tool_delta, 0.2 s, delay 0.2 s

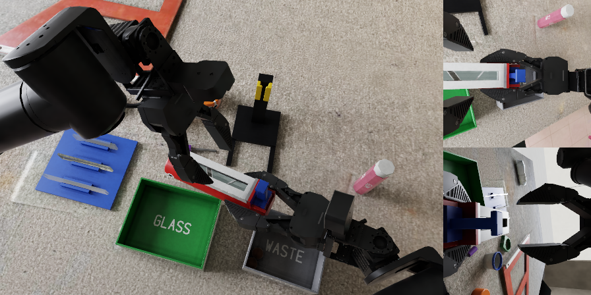R 29 625 187, -86 28 43, 47 7 88, 52. L -11 549 217, 42 86 -28, -47 -5 -88, 66. Camera 761, 0 91 41, 100 0 0

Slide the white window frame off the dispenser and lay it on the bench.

R500500500500500500486 L495502513500500500500
